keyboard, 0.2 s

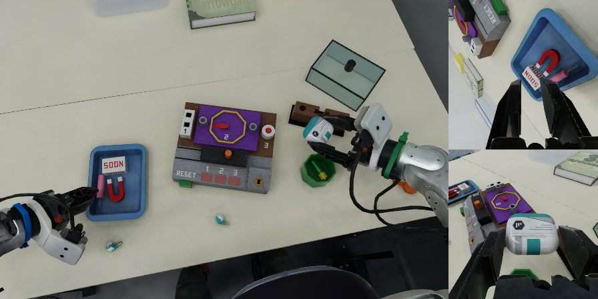R 174 553 239, -77 39 51, 57 7 82, 54. L -240 593 132, 50 71 50, -55 71 -44, 17. Camera 686, 0 94 35, 100 0 0

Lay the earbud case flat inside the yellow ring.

R> a40 r2 w18 i1 q7 x41
